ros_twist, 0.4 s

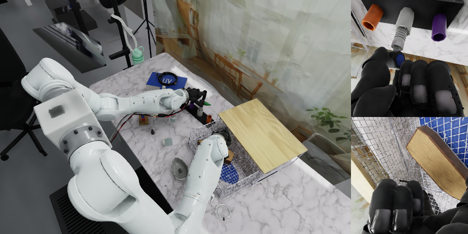R 493 -208 118, 0 0 -100, -92 -38 0, 76, tips -29 -100 196, -6 -188 207, 11 -119 114, 15 -111 103, 21 -115 96. L 616 58 122, 35 -51 -78, 83 56 0, 26, tips -28 136 201, -20 163 200, -11 118 119, -7 114 105, 2 117 92. Camera 42 -428 964, 37 47 -80, 79 -61 0

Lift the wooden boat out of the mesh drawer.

right_twist: {linear: {x: 0.005, y: -0.002, z: -0.017}, angular: {x: -0.10, y: -0.03, z: -0.02}}
right_gripper: {position: 0.083}
right_thumb: {thumb_x: -0.009, thumb_y: 0.006, thumb_z: -0.002}
right_index: {index_x: -0.010, index_y: -0.010, index_z: 0.002}
right_middle: {middle_x: 0.000, middle_y: 0.000, middle_z: 0.000}
right_ring: {ring_x: 0.000, ring_y: 0.000, ring_z: 0.000}
right_little: {little_x: 0.000, little_y: 0.000, little_z: 0.000}
left_twist: {linear: {x: 0.000, y: 0.000, z: 0.000}, angular: {x: 0.00, y: 0.00, z: 0.00}}
left_gripper: {position: 0.000}
left_thumb: {thumb_x: 0.000, thumb_y: 0.000, thumb_z: 0.000}
left_index: {index_x: 0.000, index_y: 0.000, index_z: 0.000}
left_middle: {middle_x: 0.000, middle_y: 0.000, middle_z: 0.000}
left_ring: {ring_x: 0.000, ring_y: 0.000, ring_z: 0.000}
left_little: {little_x: 0.000, little_y: 0.000, little_z: 0.000}
